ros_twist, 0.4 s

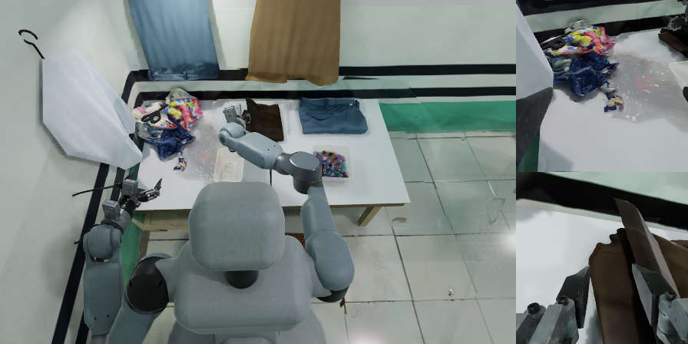R 823 -3 91, 83 -15 -54, 0 -96 28, 39. L 418 344 227, 93 -23 -29, -25 -97 -3, 101. Camera -170 -21 1194, 52 -3 -85, -4 -100 1

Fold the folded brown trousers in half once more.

right_twist: {linear: {x: -0.077, y: -0.024, z: 0.150}, angular: {x: 0.08, y: -0.01, z: -0.01}}
right_gripper: {position: 0.061}
left_twist: {linear: {x: 0.000, y: 0.000, z: 0.000}, angular: {x: 0.00, y: 0.00, z: 0.00}}
left_gripper: {position: 0.101}
